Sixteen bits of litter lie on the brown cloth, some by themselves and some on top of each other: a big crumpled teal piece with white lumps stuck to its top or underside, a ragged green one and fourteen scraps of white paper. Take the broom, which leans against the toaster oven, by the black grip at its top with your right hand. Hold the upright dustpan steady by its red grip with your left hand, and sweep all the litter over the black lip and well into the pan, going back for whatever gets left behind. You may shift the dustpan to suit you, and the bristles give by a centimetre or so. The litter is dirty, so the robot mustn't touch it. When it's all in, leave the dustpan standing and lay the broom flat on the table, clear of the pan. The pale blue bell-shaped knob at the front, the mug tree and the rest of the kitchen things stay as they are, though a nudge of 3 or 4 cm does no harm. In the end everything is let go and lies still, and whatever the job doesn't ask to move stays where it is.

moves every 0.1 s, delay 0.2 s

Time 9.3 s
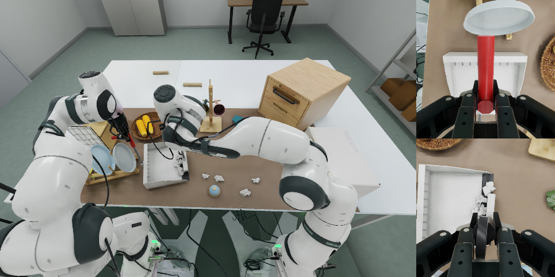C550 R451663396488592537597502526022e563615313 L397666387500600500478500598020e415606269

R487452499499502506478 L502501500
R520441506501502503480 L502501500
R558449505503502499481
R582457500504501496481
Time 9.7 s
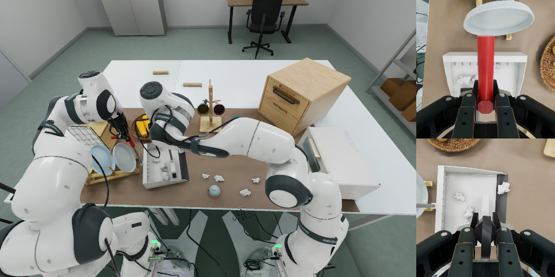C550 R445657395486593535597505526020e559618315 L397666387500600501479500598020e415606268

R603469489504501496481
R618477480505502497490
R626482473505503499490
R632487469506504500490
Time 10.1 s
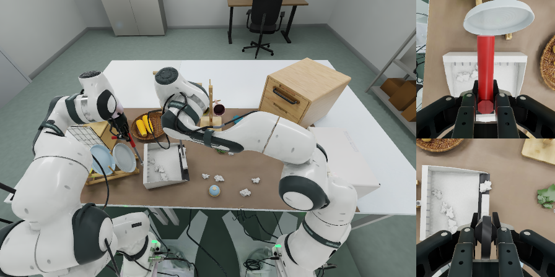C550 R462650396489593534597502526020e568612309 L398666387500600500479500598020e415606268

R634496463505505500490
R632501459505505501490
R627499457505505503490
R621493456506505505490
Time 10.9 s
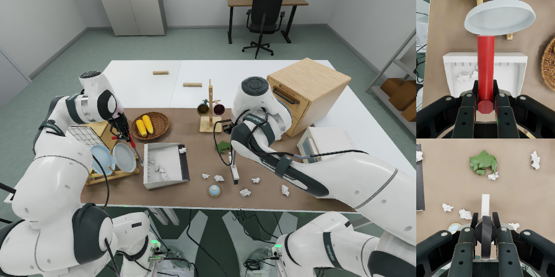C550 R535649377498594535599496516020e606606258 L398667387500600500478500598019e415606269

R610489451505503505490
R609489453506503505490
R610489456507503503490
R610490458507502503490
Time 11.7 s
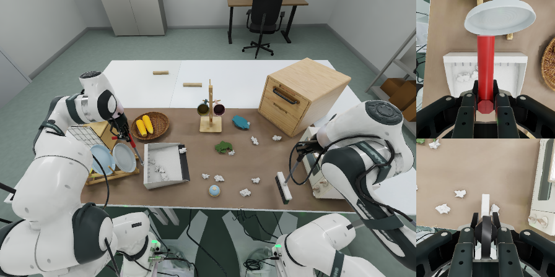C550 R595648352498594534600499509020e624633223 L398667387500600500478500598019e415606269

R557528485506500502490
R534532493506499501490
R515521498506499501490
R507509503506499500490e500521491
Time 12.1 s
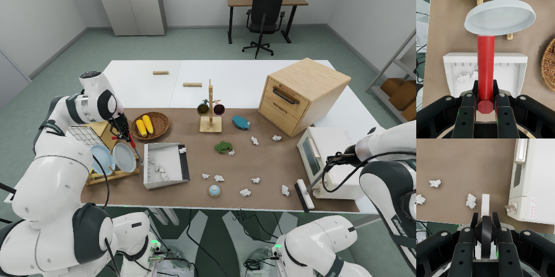C550 R619655343497594535600500508020e625647215 L398667387500600500478500598020e415606269

R505497506507500501490e500514494
R506492508507500501490
R506490508507500501490
R505490508507500501490
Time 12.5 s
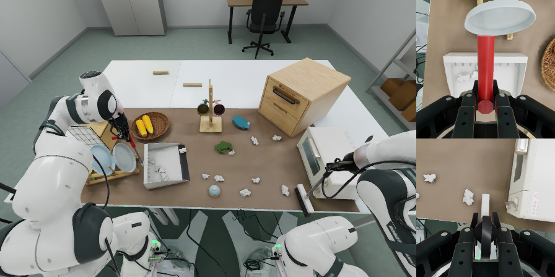C550 R620661341497594534600500508020e624652212 L398667387500600500478500598020e415606269

R505492506506500501490
R504494503504500501490
R503497501
hold
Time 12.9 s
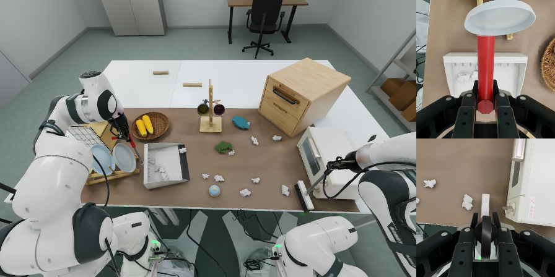C550 R621659343497592538600500508020e624653212 L398667387500600500478500598020e415606269

hold
hold
hold
hold
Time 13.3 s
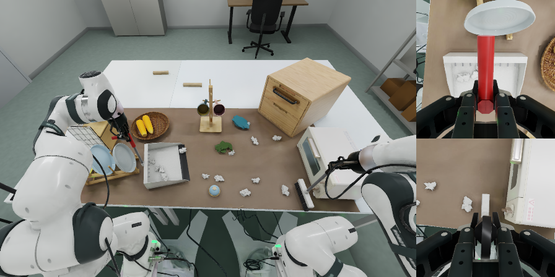C550 R622659343496592540600501508020e624654211 L398667387500600500478500598020e415606269

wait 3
R491506500500502499490
R483513499500503499490
R456512497500510500490
R430508493500517500490e470495492
R408504494500524501490e460482495
R400504497500529501490
R401505507499533501490
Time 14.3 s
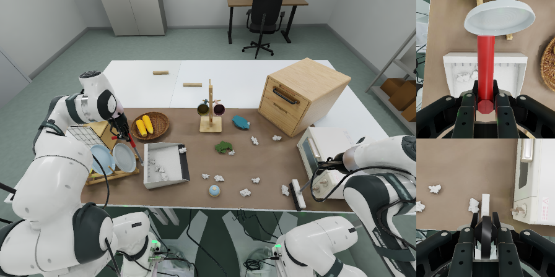C550 R610661343500591541600499500020e622653211 L398667387500600500478500598020e415606269

R403504516498534501490
R404503527497533501490
R402501535495532502490
R402501544494527503490
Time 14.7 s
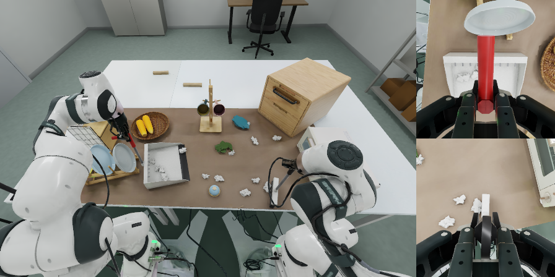C550 R578662346515589543595500468020e607642214 L398667387500600500478500598020e415606269

R401501551494524504490
R403501558493517504490
R403501561493512504490
R404502563493505505490
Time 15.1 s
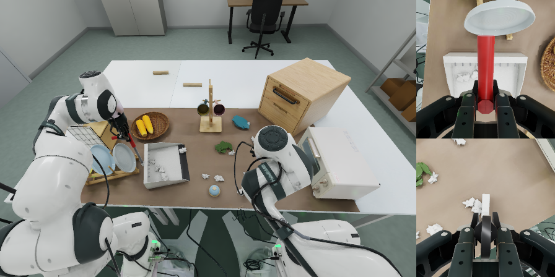C550 R555661357524589540586500449020e591626225 L398667387500600500478500598020e415606269

R405501564494500505490
R407500563495493504490
R408499561495489503490
R408499557495483503490
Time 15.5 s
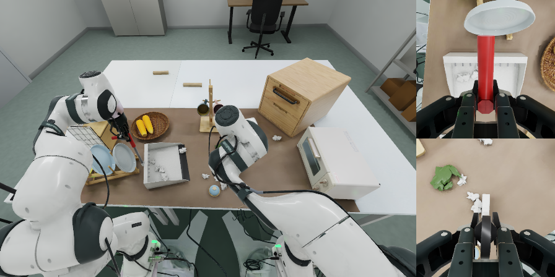C550 R526662377523590538586500448020e578610253 L398667387500600500478500598020e415606269

R408499553495480504490
R409498546494478505490
R432497532494484506490
R432496529492483508490e520516624
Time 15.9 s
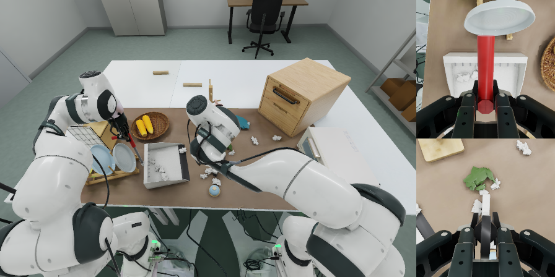C550 R505663391520588543594496465020e576605277 L398667387500600500478500598020e415606269

R431497524491481507490
R423501520491478506490
R425505512491482507490
R431506509492486507490
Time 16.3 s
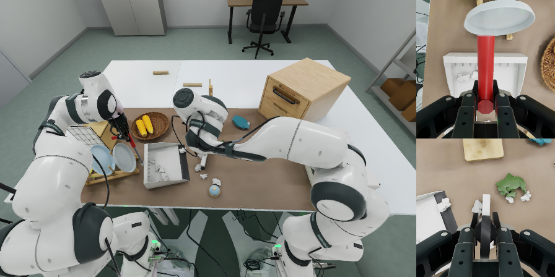C550 R484660400507588546599499487020e581606306 L398667387500600500478500598020e415606269

R439503506493492508490e468531537
R444500504495496509490e466528525
R443499502496498509490
R439500500496499509490
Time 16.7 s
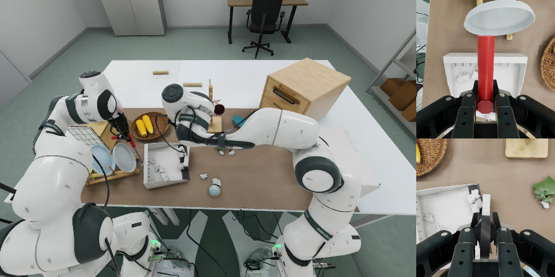C550 R463662403492590543600507503020e575615324 L398667387500600500478500598020e415606269

R444498501496500508490
R452497503496502506490
R486477507496503504490
R516456508496504502490
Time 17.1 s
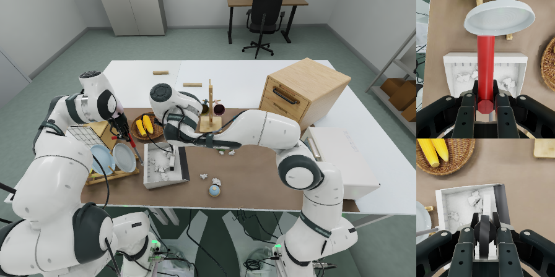C550 R443660402482589542598516508020e565622328 L398667387500600500478500598019e415606269

R555454514497504497490
R582459515497503493490
R597475515497501489490e552456474
R602490515498499485490e551457467
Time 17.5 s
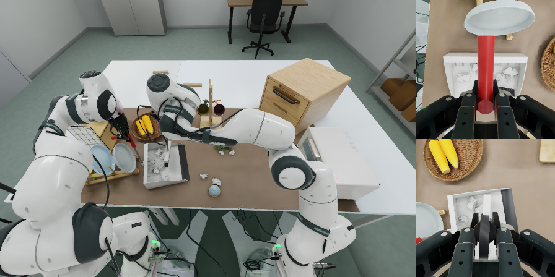C550 R446651406481589542598519506020e563624328 L398667387500600500478500598019e415606269

R604500516499497483490
R604505518501496484490
R606507521501494488490
R608507521501493492490
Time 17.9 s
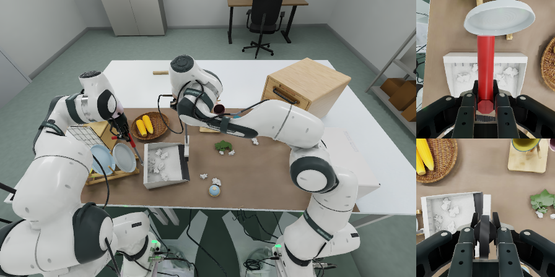C550 R471645412488591540599509510020e576614322 L398667387500600500478500598019e415606269

R608508520501493494490
R608509520501494494490
R608509521502493494490
R608506523503492496490
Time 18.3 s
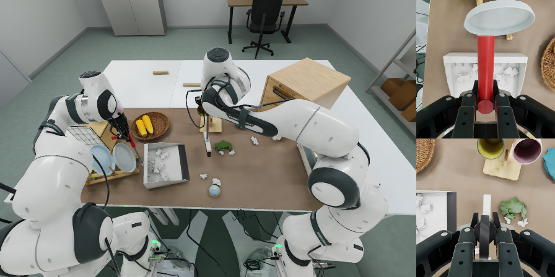C550 R499645420487592537598505522020e585606308 L398667387500600500478500598019e415606269

R610502525503490498490
R612500527502489499490e505495473
R612500529501488500490e512497488
R609501530500486501490
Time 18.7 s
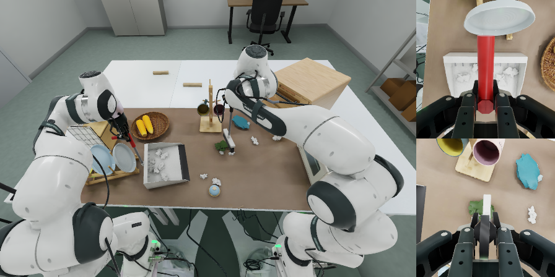C550 R530646429487592537595500532020e585603295 L398667387500600500478500598019e415606269

R604502531500486502490
R601502532499485503490
R599502533498486503490
R598499535498486504490
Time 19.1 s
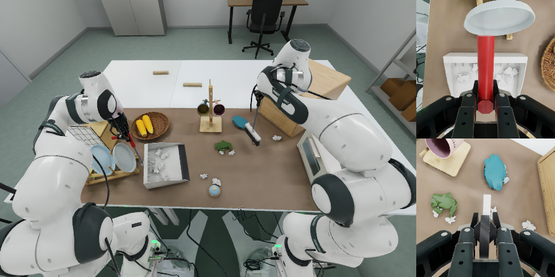C550 R566646439485592537590497544020e590602295 L398667387500600500478500598019e415606269

R598497536497488505490
R598496538497489506490
R587508535497492506490
R576521532498494506490
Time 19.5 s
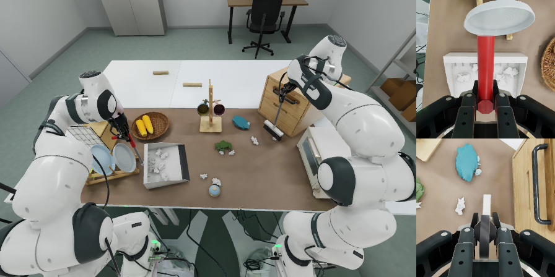C550 R600648448483592535584495554020e599604305 L398667387500600500478500598019e415606269

R548531523498496505490
R525535513498497505490
R506522506499498504490e503505510
R498508502500499503490e497501504
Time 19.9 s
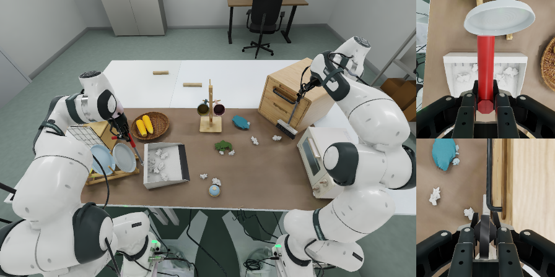C550 R624655455479592533581497558020e609608316 L398667387500600500478500598019e415606269

R495499499501500503490
R494495498501500503490
R495494497501500504490
R496494496500500504490
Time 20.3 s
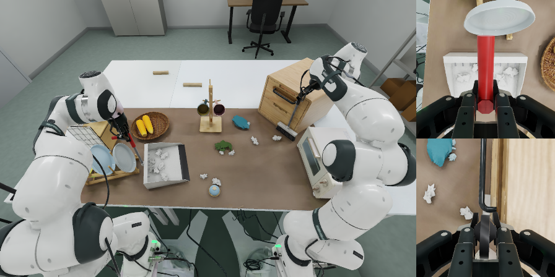C550 R625660457479593532580498559020e610610319 L398667387500600500478500598019e415606269

R497496496500500503490
R497498496
R497500496
R497502496
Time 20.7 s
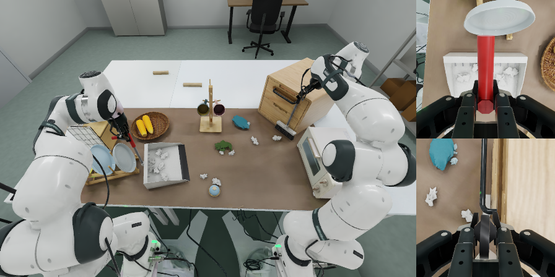C550 R625659457477592533581499559020e610610318 L398667387500600500478500598019e415606269

R499502496
R500502497
R500501498
hold
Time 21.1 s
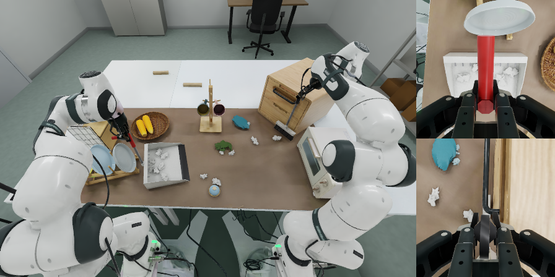C550 R624659457476592532580500559020e610609318 L398667387500600500478500598019e415606269

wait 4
R496506496500502500490
R492513493500504500490
R474512480500512500490
R458508469501521500490
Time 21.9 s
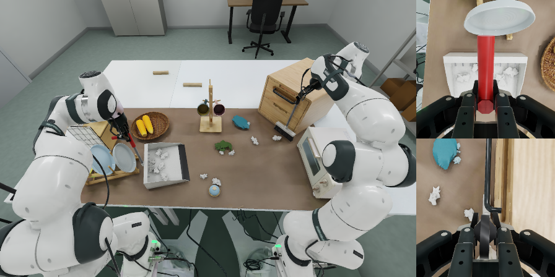C550 R623660455476592531580501559020e608608316 L398667387500600500478500598019e415606269

R439503459501526500490
R427501451501528499490
R421502451501527499490
R422504454501525497490
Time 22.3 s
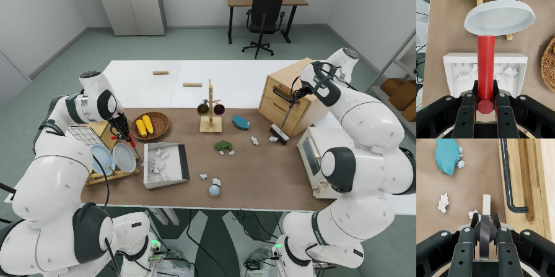C550 R612661450480592535589502545020e602605308 L398667387500600500478500598019e415606269

R424506463501522496490
R425505471501519496490
R424504479502514497490
R422502485502511497490
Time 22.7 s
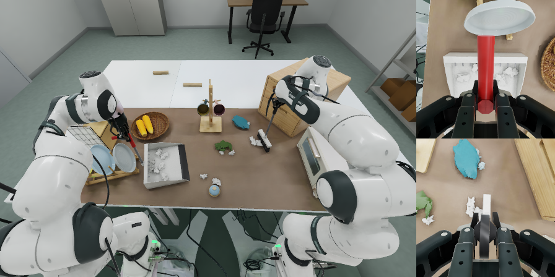C550 R585661437488592537597503525020e592601293 L398667387500600500478500598019e415606269

R421501490502507498490
R418500494502504498490
R416499496502500498490
R414497498503497499490
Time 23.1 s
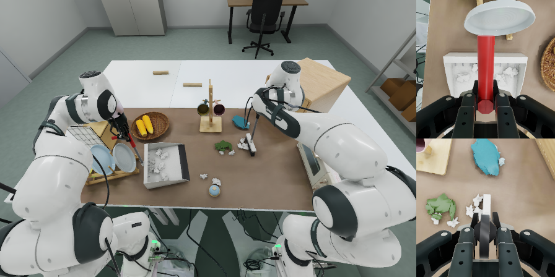C550 R558663430493592537599501516020e587602288 L398667387500600500478500598019e415606269

R411496500502493500490
R410495501502491501490e503503537
R409495499501488502490
R407495497501487502490
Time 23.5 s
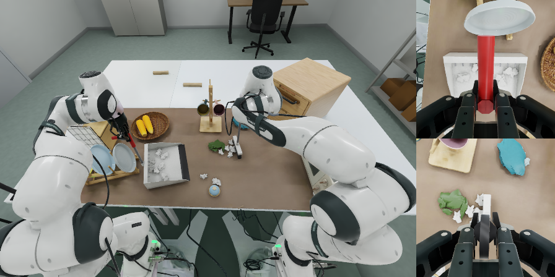C550 R536663426493592538598499521020e585602289 L398667387500600500478500598019e415606269

R408496494500485502490
R409496490500484502490
R410496485500484502490
R411495481500485501490
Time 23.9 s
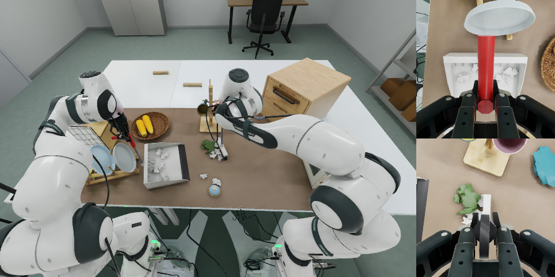C550 R510663421487592538594499535020e585603296 L398667387500600500478500598019e415606269

R416495477499489501490
R419495474499493502490
R426494474499504502490
R432494474499514503490
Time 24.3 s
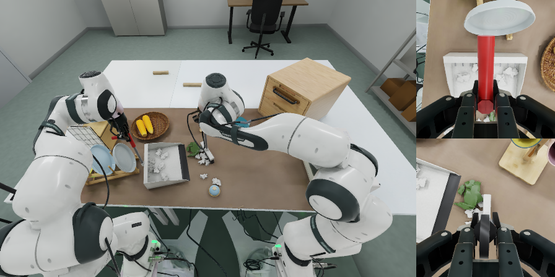C550 R486663412482592535587498550020e582605303 L398667387500600500478500598019e415606269

R433493477499516503490e467522533
R432493480499515505490e462525533
R435493486498513506490
R438495491497513507490
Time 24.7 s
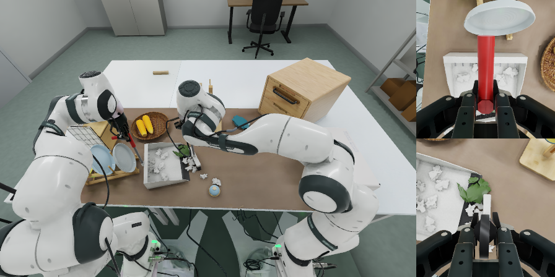C550 R467663401485592536590498543020e576608309 L398667387500600500478500598019e415606269

R439497495497512508490
R438499496497512509490
R442499497498511508490
R447498499498510506490
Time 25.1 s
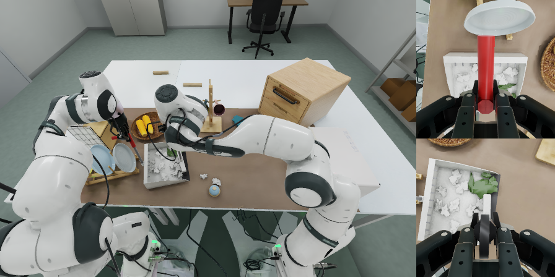C550 R449661393483592536594504533020e566614315 L398667387500600500478500598019e415606269

R469480506499508505490
R488462513499507504490
R518454520500505503490
R542453524501504502490
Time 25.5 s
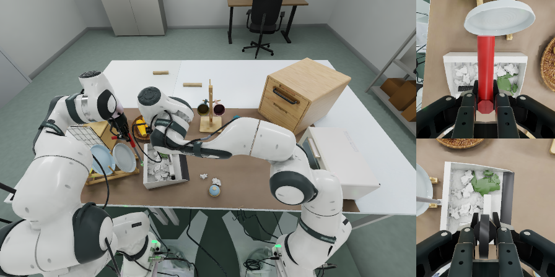C550 R440658390484592536596507527020e560619318 L398667387500600500478500598019e415606269

R564469518501504497490
R580482509501506494490
R592494494502512492490e554456447
R600501482502519492490e554457431
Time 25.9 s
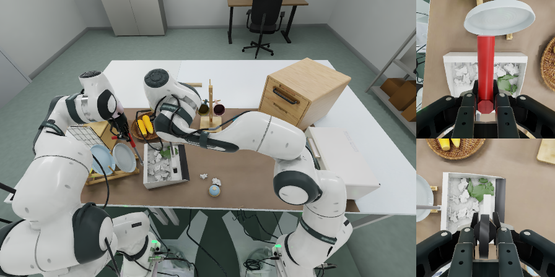C550 R450647395483592537597508525020e563616316 L398667387500600500478500598019e415606269

R606502472503526494490
R610501468504531497490
R610500463504534499490
R609501460504535500490
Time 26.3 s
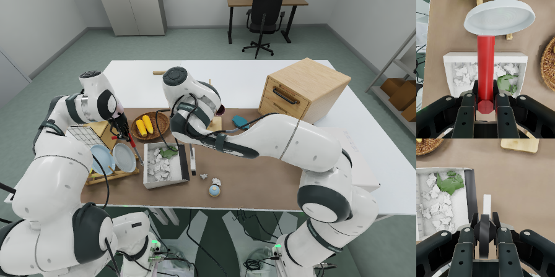C550 R475646390496593537600501509020e576606301 L398667387500600500478500598019e415606269

R608503464503532500490
R606504470503528500490
R591519481503520500490e532508428
R577533490503514501490e526511438
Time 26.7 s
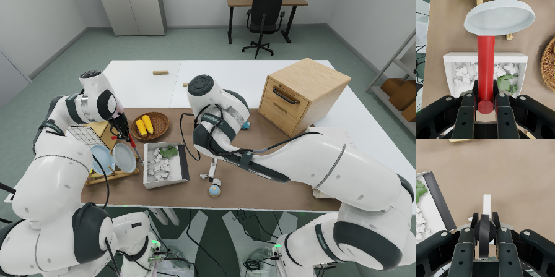C550 R505646379510593537597499478020e589602279 L398667387500600500478500598019e415606269

R549539496503508501490
R527539501504503501490
R510525504503500501490
R500511505503499501490
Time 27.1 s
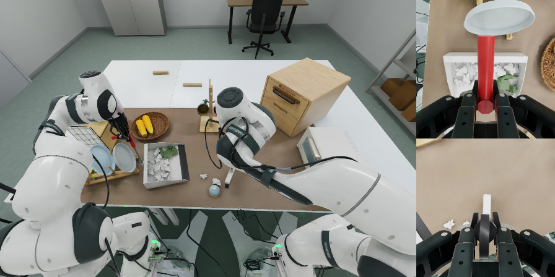C550 R527654373516593534593498463020e596603263 L398667387500600500478500598019e415606269

R496500506503500501490
R494494507503500502490
R494493507503500502490
R494493507503500502490
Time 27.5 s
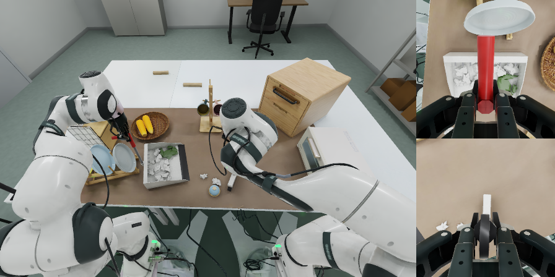C550 R530660373516592535593498463020e598604259 L398667387500600500478500598019e415606269

R495495506
R496496504
R497498502
R497498500
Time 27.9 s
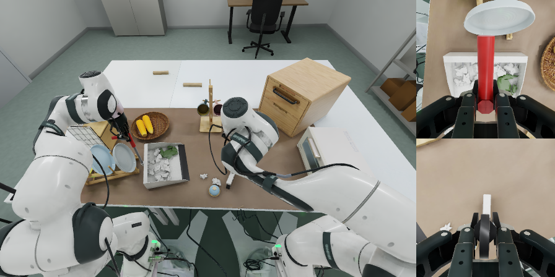C550 R530659374515592536593500463020e598604259 L398667387500600500478500598019e415606269

R497499500
R498499500
hold
hold
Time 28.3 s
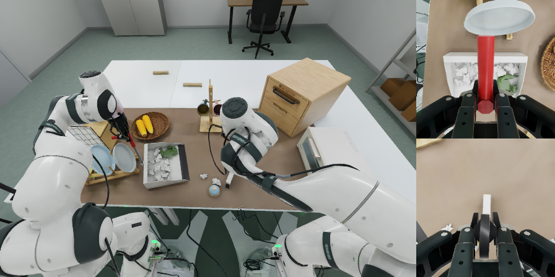C550 R529659374514592537593500463020e597604259 L398667387500600500478500598019e415606269

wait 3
R496506502500495499490
R493512504500490499490
R472513509500489499490
R453512513501490499490
R433509518500492499490
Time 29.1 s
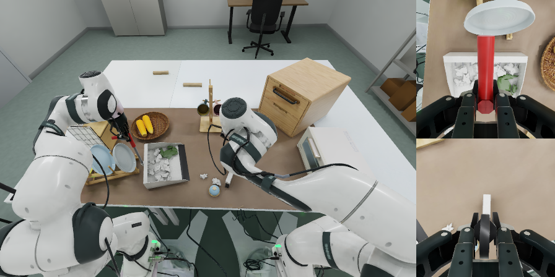C550 R527660375513592538594500467020e596604261 L398667387500600500478500598019e415606269

R420505524500495499490
R412502530500496499490
R410503534500496500490
R412503534499491499490
